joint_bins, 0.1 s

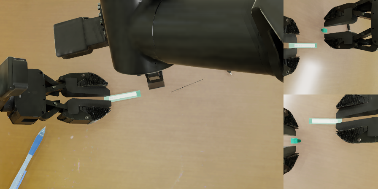R joints -75 -17 111 -84 -27 47 37, 412 -41 17, -2 9 -100, 97 24 0, 20. L joints -4 31 -32 -90 -1 8 -48, 352 45 15, 17 -77 -61, -98 -22 -1, 10. Camera 156 -196 846, 24 20 -95, 9 -98 -18

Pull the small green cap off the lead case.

126 126 128 124 128 129 128 63 128 128 128 128 128 128 128 18
